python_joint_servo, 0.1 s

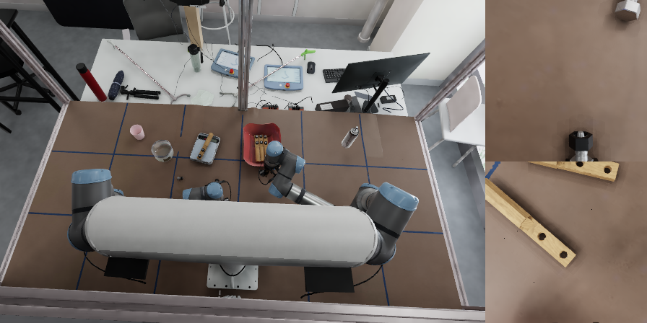R joints 38 -56 100 -98 115 -153, 465 -170 126, 0 0 -100, -57 82 0, 35. L joints -17 -121 -101 -93 -101 -102, 283 106 15, 0 0 -100, 41 -91 0, 21. Camera -155 -25 1609, 42 0 -91, 4 -100 2
right.servo_j([0.666, -0.978, 1.749, -1.703, 2.013, -2.674])
right.gripper.move(0.035)
left.servo_j([-0.293, -2.114, -1.758, -1.626, -1.765, -1.785])
left.gripper.move(0.021)

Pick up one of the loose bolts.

right.gripper.move(0.034)
left.servo_j([-0.296, -2.112, -1.784, -1.600, -1.767, -1.782])
left.gripper.move(0.000)
